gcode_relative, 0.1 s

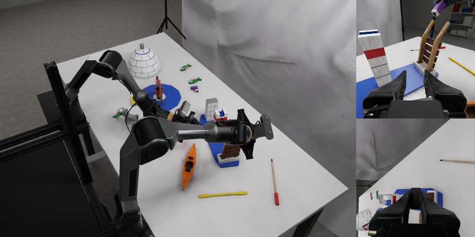R 469 -281 206, 63 36 -69, -25 -74 -62, 16. L 400 -106 93, 64 -74 -23, -75 -66 3, 31. Camera -127 -825 1009, 36 63 -69, 86 -50 0

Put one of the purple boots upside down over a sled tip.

T1 G91 G1 X-0.1 Y-0.7 Z0.8 A0.0 B0.0 C-0.2 S2.0
T2 G91 G1 X-4.9 Y-12.0 Z-3.4 A-1.0 B-1.0 C-0.2 S31.7
